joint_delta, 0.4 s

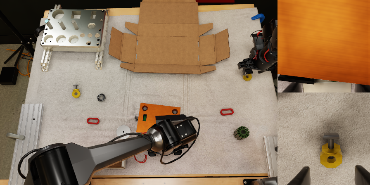R joints -5 109 -79 60 0 -12, 403 -323 60, 8 1 -100, 12 -99 0, 46. L joints -64 100 -57 52 1 -68, 134 2 21, -1 0 -100, 4 -100 0, 53. Camera 11 33 853, 37 6 -93, 0 -100 -7

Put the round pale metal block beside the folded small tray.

R500500500500500500499 L502477489532496517520
